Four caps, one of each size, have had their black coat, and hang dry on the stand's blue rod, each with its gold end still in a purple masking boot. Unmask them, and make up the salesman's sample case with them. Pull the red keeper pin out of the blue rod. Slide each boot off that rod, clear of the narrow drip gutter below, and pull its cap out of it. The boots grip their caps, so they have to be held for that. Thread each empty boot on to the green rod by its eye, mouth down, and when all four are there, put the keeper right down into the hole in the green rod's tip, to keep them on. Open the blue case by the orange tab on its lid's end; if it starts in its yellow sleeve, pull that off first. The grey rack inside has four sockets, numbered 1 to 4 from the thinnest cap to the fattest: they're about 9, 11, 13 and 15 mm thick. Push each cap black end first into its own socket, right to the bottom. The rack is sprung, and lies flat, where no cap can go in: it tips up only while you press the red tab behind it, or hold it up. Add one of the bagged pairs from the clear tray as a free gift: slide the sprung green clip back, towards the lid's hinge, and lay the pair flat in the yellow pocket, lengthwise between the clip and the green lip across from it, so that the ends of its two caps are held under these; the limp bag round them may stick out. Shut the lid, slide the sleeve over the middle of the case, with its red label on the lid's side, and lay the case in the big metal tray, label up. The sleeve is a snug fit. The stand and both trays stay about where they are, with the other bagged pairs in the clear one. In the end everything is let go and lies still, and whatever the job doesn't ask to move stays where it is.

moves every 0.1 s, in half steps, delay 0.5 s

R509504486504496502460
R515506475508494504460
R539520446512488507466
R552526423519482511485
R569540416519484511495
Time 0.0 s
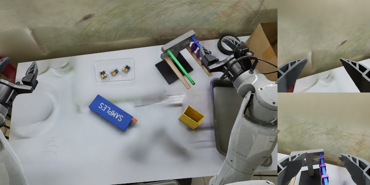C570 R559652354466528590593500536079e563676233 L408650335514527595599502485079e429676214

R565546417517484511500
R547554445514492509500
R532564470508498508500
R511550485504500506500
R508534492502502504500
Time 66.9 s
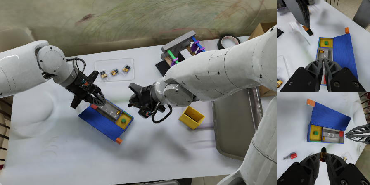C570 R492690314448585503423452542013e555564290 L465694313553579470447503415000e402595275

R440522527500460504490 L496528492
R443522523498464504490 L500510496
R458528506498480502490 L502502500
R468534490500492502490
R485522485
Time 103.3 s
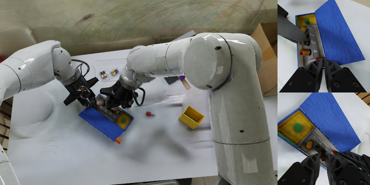C570 R470706315452583471415449493011e535588302 L455711314536584460425500433000e410605283

R498500498500502500514 L500500500
R498500498500502500507 L500498500
R500500498500500500505
R502498502
R506492506
R509486511
R523468517498506500515
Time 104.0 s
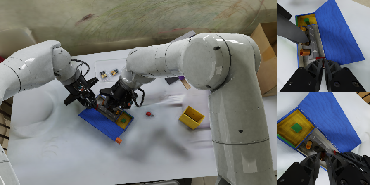C570 R469707314452583471415449494017e535588302 L455711314536584460425500433000e410605283

R535454522496512498515
R561442521492534496509 L498494500
R577436514488554493500 L498490500
R592432509486560491500 L498488500
R588430509486558491500 L500488498
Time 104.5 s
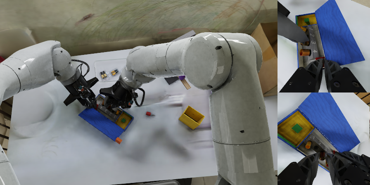C570 R470705315452583471415448494021e536586301 L455710314536584460426500433000e410605283

R588430511486558491500 L500474498
R588430511486560491500 L500458500
R588430511486560491500 L502460504
R586430509486560491500 L504468504
R581434512488560493500 L510474499496494496500
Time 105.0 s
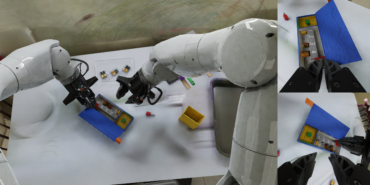C570 R486691318447583482417454533033e548571295 L455709314537584460426500433000e410603282

R577438516488560493500 L516474497492486492500
R567450528486560491500 L532458496487472481500e471504480
R556460539488558491500 L548440497483460475500
R545472551488558493500 L556434495482454471500
R541478558488558493500 L563432491482454469500
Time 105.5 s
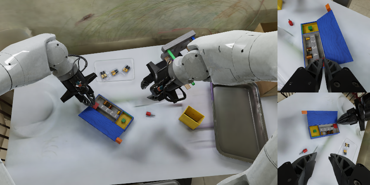C570 R507675319448586498445468577033e560554280 L456701314537584460427500432000e408599281

R537482560486558491500 L577444488486456467530
R537484560486558491500 L593456485490458465530
R535486560486558491500 L609470478494462466521
R535486558486558491500 L618478474496462466500
R539488562486556491500 L622480471496464464500
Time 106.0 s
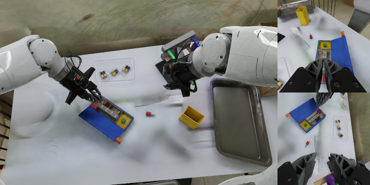C570 R521666327458590512492483598033e563547270 L466688314564569466452502412000e400599275

R542490566486556491500 L620482471496464464500
R558500579488558491500 L622482469496462464500
R571506588488558491500 L622482467496464464500
R579516588488550493500 L618486468494470468500
R575520586490544493500 L611490478493472474500
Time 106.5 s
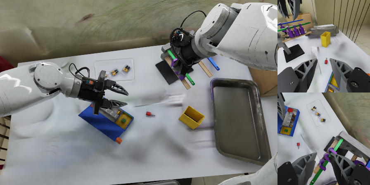C570 R531662341474595518544495590033e559548273 L492679313590544495491506401029e393603268

R557524557494526496500 L595500493493480488500
R536522532498508498500 L580508504492490500500
R519512513 L543506510496496502500
R510502507 L516500503
R504498502
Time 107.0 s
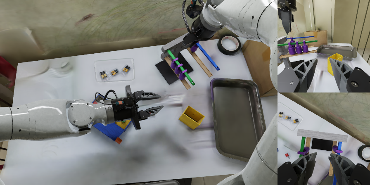C570 R546663360489598515581500559033e555556284 L521674309595516527527502404029e397615272

R504498502
R504498502
R504498502
R504498502
R504498502
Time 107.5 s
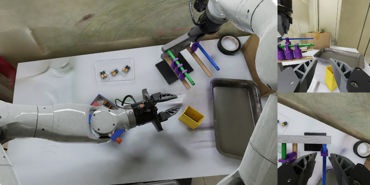C570 R552666366491599514585500552033e556563290 L533675310593515533534498406029e406622278

R504498502
R504498502
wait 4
R500514500 L526506509498496504500
R500528500 L549512521494494508500
R498536500 L547508517496496506500
R496538498 L529506514498496504500
R496524498500498502466 L514506507
R496510498500498502466 L504500502
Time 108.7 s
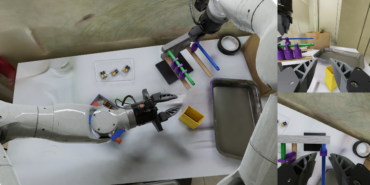C570 R552666367491599514585500552033e556563290 L534676310593516534534498406029e407622279

R496502500500500500479
R498502500500500500482
R498502500500500500482
R498502500500500500482
hold
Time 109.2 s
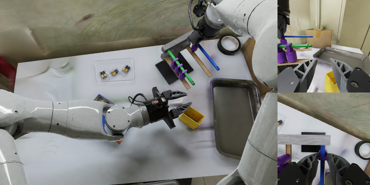C570 R553673367491599515585500552019e556566292 L542677313591520536537496407029e414624283

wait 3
R500500492
R505500486
R511500475
R518500469
R520500465
R522500463
R522500463
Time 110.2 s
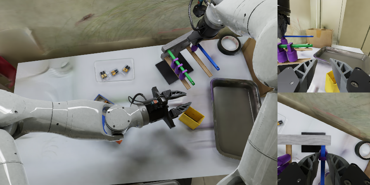C570 R553673366491599515585500552019e557566291 L542677313591520536537496407029e414624283

R522500463
R520500465
R520500463
R522500463
R522500463
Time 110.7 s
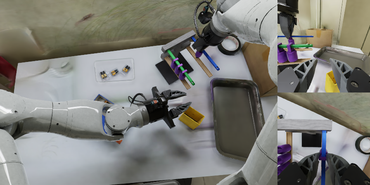C570 R557673359491598515585500552019e560561287 L542677313591520536537496407029e414624283

R520500465
R520500465
R520500463
R520500463
R520500463
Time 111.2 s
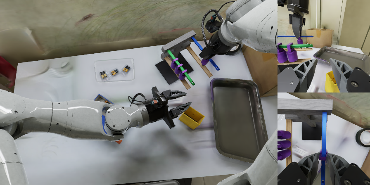C570 R562673351491599515585500552019e563557283 L542677313591520536537496407029e414624283

R522500465
R520500465
R520500465
R518500463
R518498465
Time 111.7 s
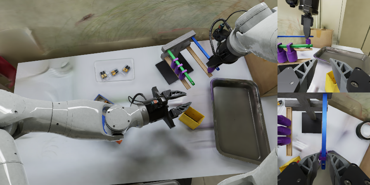C570 R567673343491599515585500552019e567554278 L542677313591520536537496407029e414624283

R500492466500500502490
R484490465500500504490
R452484461493500514490
R430480454489500519490
R418480455489498521490
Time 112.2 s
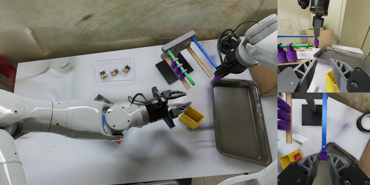C570 R572673335491599514585500552019e570551273 L542677313591520536537496407029e414624283

R418480453487498523490
R434482462491500516490
R450486471498500506490
R471492482
R488494493
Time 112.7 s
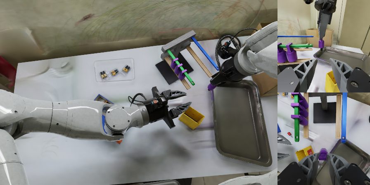C570 R562670325482598509585511552019e571548267 L542677313591520536537496407029e414624283

hold
hold
hold
hold
hold
